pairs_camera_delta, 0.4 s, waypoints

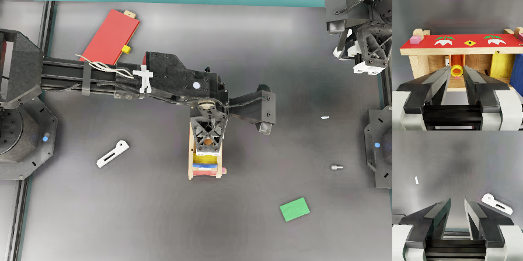R 304 -166 719, -20 24 95, 3 -97 25, 17. L 28 -9 738, 5 25 97, -3 97 -25, 15. Camera 812, -1 -25 -97

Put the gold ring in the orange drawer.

R: position x=+0 y=+0 z=+0 grip=+1 | L: position x=-5 y=+6 z=+27 rotation rx=+0.0 ry=-2.0 rz=+0.6 grip=-15
